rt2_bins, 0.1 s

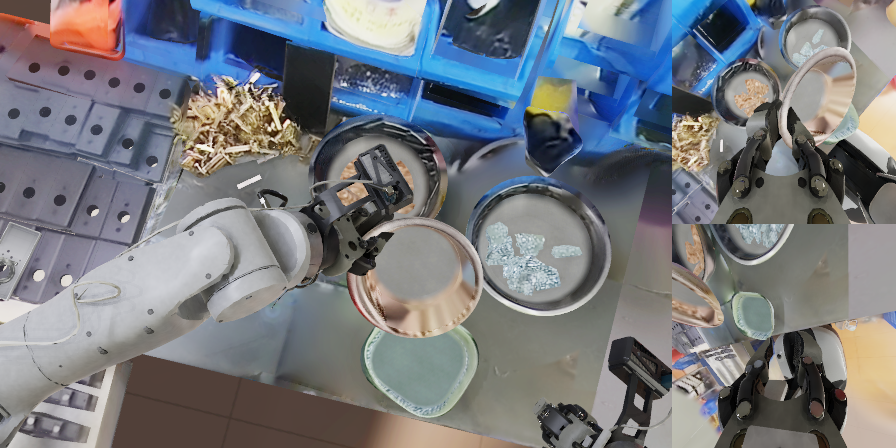R 292 -211 155, 40 24 -88, -31 -87 -38, 29. L 449 35 201, 48 -53 -70, -74 -68 1, 6. Camera 191 26 1021, 30 7 -95, 24 -97 0

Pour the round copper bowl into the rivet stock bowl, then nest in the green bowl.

0 128 128 128 128 128 128 191 121 125 124 126 142 131 255
